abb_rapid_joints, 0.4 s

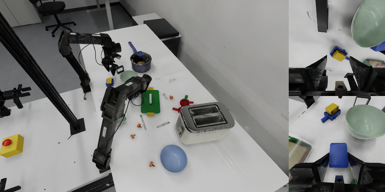R joints 40 123 96 -49 -36 -70, 287 71 26, -24 58 -78, 91 40 3, 52. L joints 2 80 65 -80 10 -16, 206 278 78, -10 -18 -98, 35 -93 14, 68. Camera 123 -568 798, 24 58 -78, 92 -39 0
T_ROB_R: MoveAbsJ [40.3,122.8,96.3,-48.8,-35.6,-69.7], vmax, fine, tool0;
T_ROB_R: g_MoveTo 51.9;
T_ROB_L: MoveAbsJ [2.2,80.4,64.8,-79.7,10.4,-16.4], vmax, fine, tool0;
T_ROB_L: g_MoveTo 68.0;

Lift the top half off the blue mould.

T_ROB_R: MoveAbsJ [40.4,123.0,94.7,-47.7,-36.9,-69.7], vmax, fine, tool0;
T_ROB_R: g_MoveTo 11.5;
T_ROB_L: MoveAbsJ [-6.9,75.1,61.3,-78.3,5.4,-8.1], vmax, fine, tool0;
T_ROB_L: g_MoveTo 68.1;
